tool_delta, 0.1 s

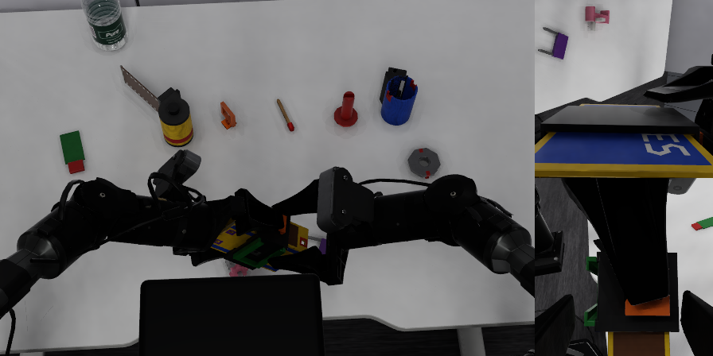R 19 931 384, -90 43 3, 9 11 99, 70. L -16 945 393, 82 56 12, 55 -83 6, 85. Camera 1144, 0 89 45, 100 0 0

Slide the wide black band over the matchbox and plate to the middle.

R500500500500500500472 L500500500500500500488
